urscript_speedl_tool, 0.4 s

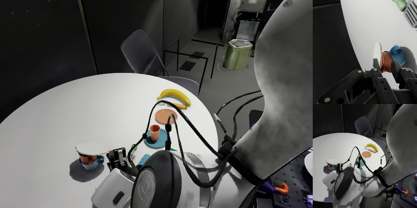R -123 426 304, -48 39 79, 0 90 -44, 26. Camera 533, 0 60 80, 100 0 0

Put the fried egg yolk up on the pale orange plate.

speedl(in_tool([-0.003, 0.000, 0.057, 0.00, 0.00, 0.00]), a=5)
rq_move(180)
